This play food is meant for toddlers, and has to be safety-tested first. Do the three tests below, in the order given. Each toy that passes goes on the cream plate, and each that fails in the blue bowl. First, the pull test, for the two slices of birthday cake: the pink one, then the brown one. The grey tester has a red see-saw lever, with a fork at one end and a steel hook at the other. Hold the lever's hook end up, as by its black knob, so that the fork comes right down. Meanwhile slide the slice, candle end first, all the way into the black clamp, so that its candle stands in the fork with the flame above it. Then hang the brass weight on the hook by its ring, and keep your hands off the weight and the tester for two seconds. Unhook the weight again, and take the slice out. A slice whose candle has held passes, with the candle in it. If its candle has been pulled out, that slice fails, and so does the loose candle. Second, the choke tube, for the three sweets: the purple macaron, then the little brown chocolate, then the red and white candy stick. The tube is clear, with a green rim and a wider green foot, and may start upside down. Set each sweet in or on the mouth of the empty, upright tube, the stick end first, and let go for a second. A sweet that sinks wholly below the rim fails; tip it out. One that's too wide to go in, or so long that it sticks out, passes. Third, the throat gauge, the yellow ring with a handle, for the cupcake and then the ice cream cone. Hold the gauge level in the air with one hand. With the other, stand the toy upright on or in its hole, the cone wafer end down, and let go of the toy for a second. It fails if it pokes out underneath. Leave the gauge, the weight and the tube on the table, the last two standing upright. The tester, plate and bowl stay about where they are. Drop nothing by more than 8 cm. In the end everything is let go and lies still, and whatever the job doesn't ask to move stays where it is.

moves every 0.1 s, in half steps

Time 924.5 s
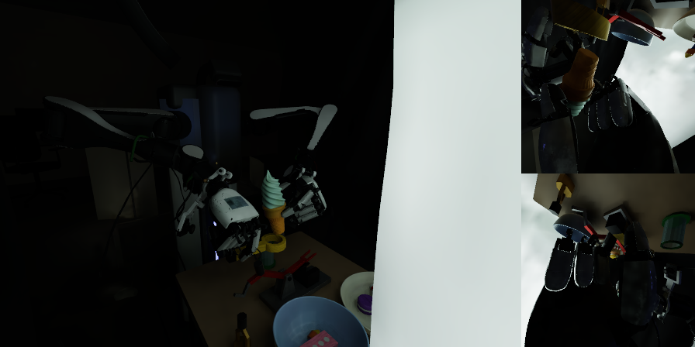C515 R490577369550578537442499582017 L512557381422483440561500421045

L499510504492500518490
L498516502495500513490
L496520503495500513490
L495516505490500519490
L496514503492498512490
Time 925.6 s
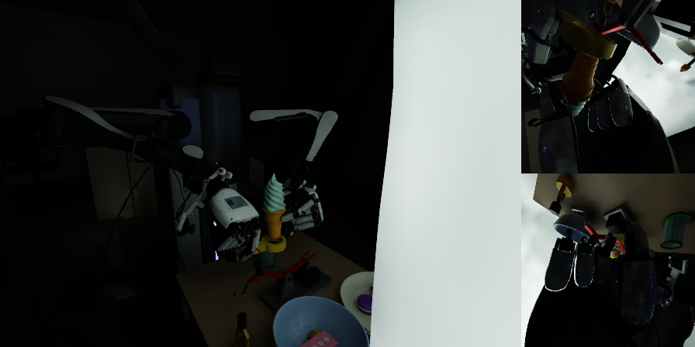C515 R490577369550578537442499582017 L511560382426466441561503421045

L500520498
L500526498498500500490
L498528498
L498528498498500502490
L498528498
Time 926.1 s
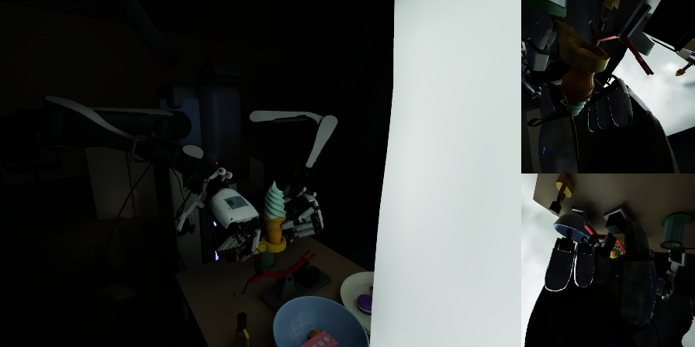C515 R490577369550578537442499582017 L512565382427465442561502421045

L498520498498500500540
L498510498500500500540
L496502501500500500535
L498500500500500500522
L500500500500500500514
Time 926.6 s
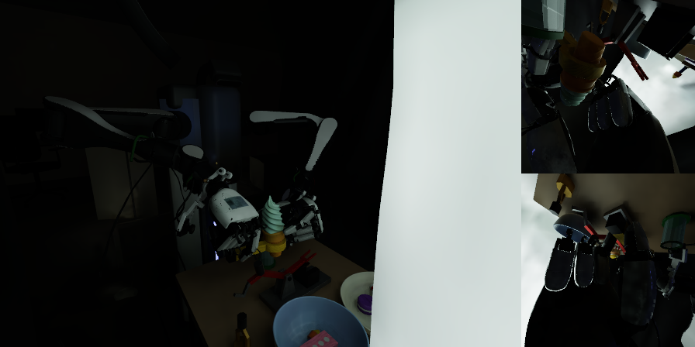C515 R490577369550578537442499582017 L512568382427465442562502421075

L500500500500500500509
L498500500500500500507
L498500500500500500506
L500500500500500500505
hold
L505508503507500492500
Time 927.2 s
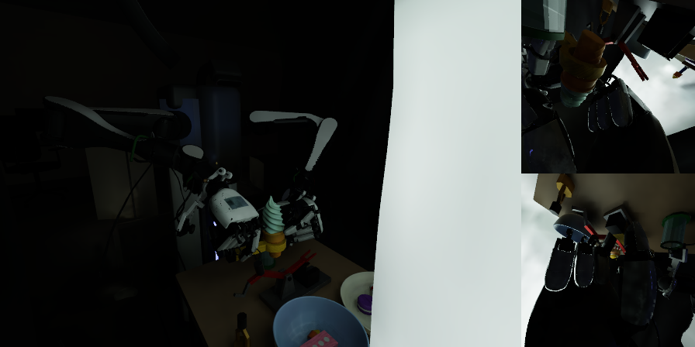C515 R490577369550578537442499582017 L511568382427465442562502421079

L507514505512500487500
L508512507512500487500
L511502504505500493500
L511502504505500493500
L509508504508500488500
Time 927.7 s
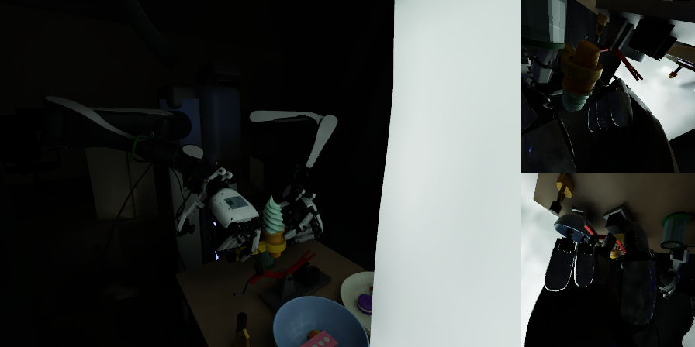C515 R490577369550578537442499582017 L512571383423477440561502421079

L509510504510500488500
L509508504510500490500
L507502503505500495500
L504498501
hold
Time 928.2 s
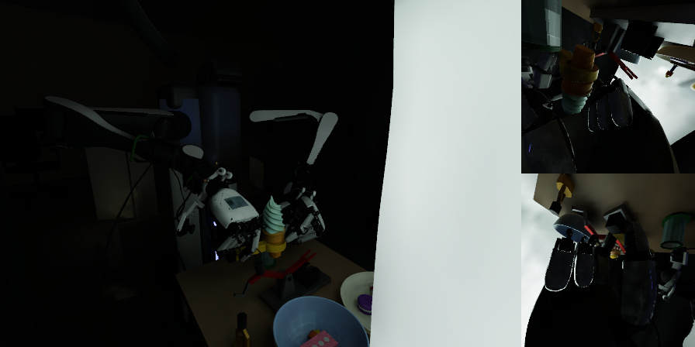C515 R490577369550578537442499582017 L513573383422484439561503421079

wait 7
L499498494
L496498489
L493496485
L495496485
L496498489
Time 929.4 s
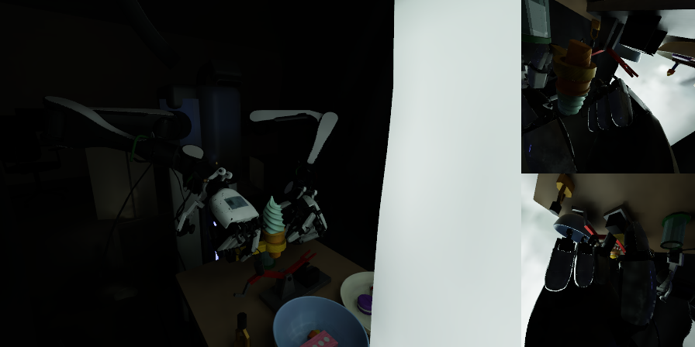C515 R490577369550578537442499582017 L513571381422484439562502421079

L492502493
L493504495
L495504497500500500460
L496502499500500500460
L498502498500500500460
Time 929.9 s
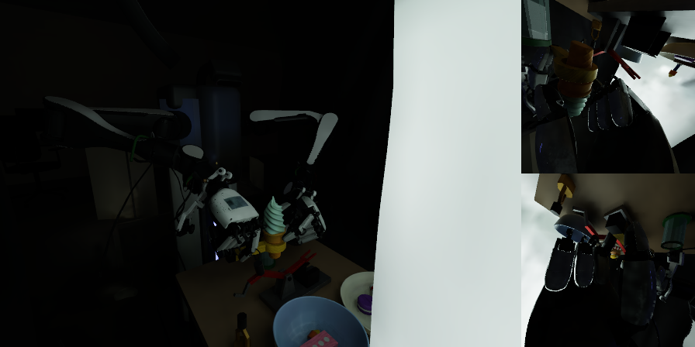C515 R490577368550579536443499582017 L512572381422484439561502421051

L498502498502500500460
L502502498502498500460
L502502500500498500460
L500502500500500500460
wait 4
L500472500
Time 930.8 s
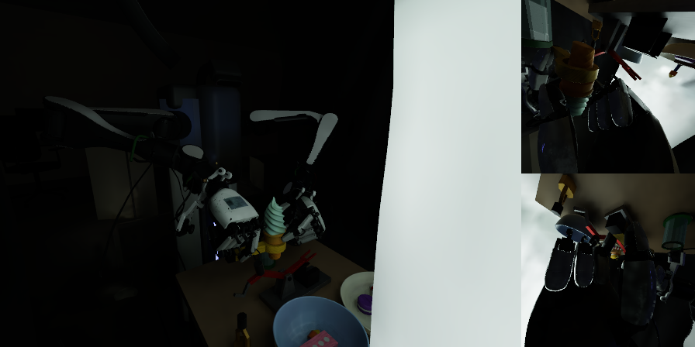C515 R490577368550579536443499582017 L512572380422484439561502421047

L500444500
L498420500
L500410502
L507430482498504490490
L513450463498508482490
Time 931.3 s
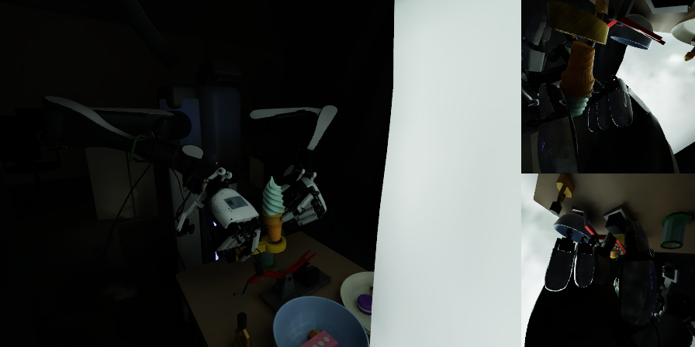C515 R490577369550578537442499582017 L511558378420489441560501420047

L516478441499510476490
L520500430500512471490
L514506442499510478490
L506510442501510477490
L505514434504510473490
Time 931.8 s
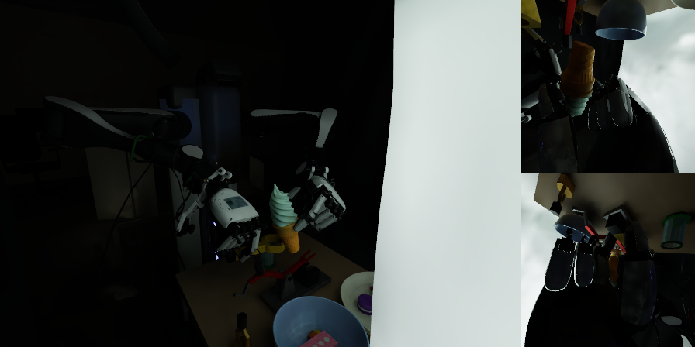C515 R490577369550578537442499582017 L518559364416510446552489416047

L501508445504508479490
R481522496 L500506443506508478490
R462546494500500498490 L503512436508510472490
R458546494 L499506447506508480490
R449550492499500506490 L498502451507506482490
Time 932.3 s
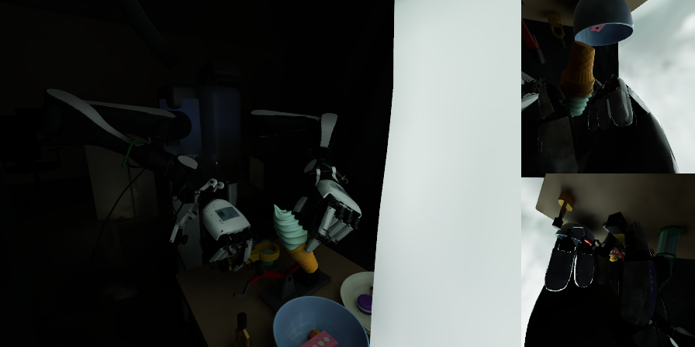C515 R486584368552577537442500582017 L521562351418531452545483412047

R453552489 L498508451510508480490
R447556489 L494506450510508481490
R448558486497502507490 L495504446510512481490
R454558487496502503490 L496506444512516481490
R471552488 L498508441510520481490
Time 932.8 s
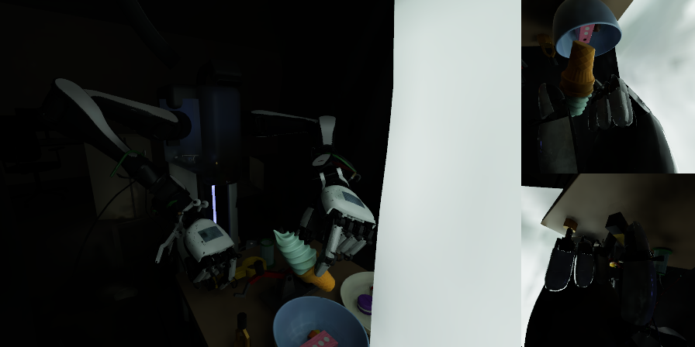C515 R477595367553576537442501582017 L524565339422551463534485407047

R483546495 L494504442511520483490
R493528497 L493504465508512488490
R498510498 L486498482504506497490
R499502496 L487500497
R497502495 L492500500
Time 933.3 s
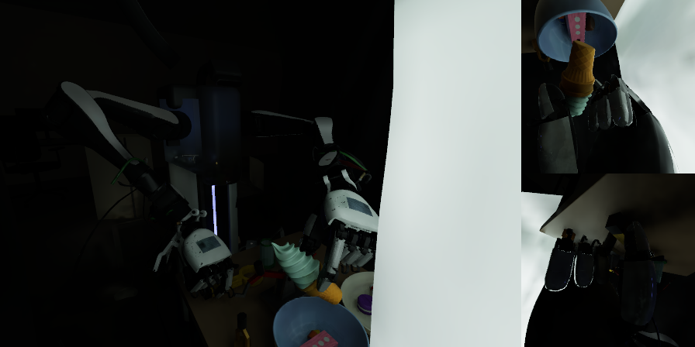C515 R476600368552577537442500581017 L524566334424558471527487404047

R497502495 L494498499
R497500495 L496498499
R497500496 L496498501
hold
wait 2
R500500498500498500526 L502504481498502492490
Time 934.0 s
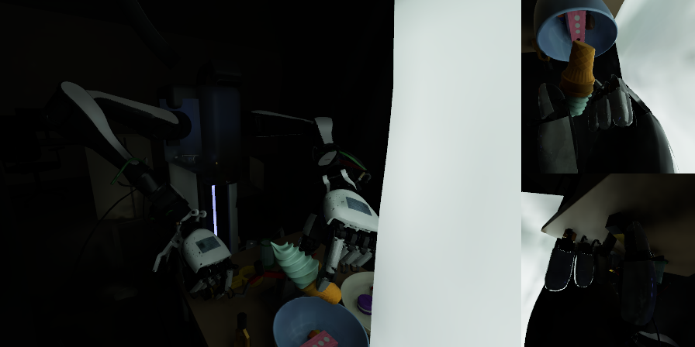C515 R476600367552577536442501581017 L524566333424559471526487404047

R500500498500498500526 L502504481499504494490
R500500498500500500520 L497504486492506502490
R500502498500500500513 L499510478486512501490
R500502500500498500508 L504518462482516500490
R500502502500498500506 L511522445474520495490
